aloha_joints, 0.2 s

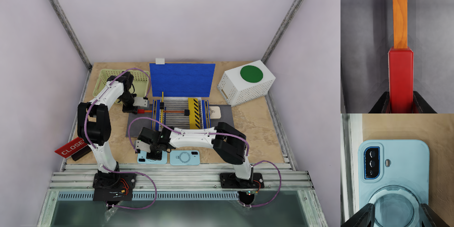R joints 72 115 82 -36 -5 -15, 123 136 44, 2 37 -93, 100 -3 1, 39. L joints -9 108 84 -65 11 81, 346 224 81, 0 -18 -98, -100 0 0, 16. Camera -166 25 949, 50 1 -87, 0 -100 -1
[-0.155, 1.876, 1.460, -1.128, 0.184, 1.422, 0.18, 1.258, 2.005, 1.429, -0.622, -0.090, -0.267, 0.44]

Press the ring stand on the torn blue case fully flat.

[-0.261, 1.897, 1.460, -1.064, 0.233, 1.320, 0.00, 1.262, 2.030, 1.387, -0.538, -0.090, -0.266, 0.43]
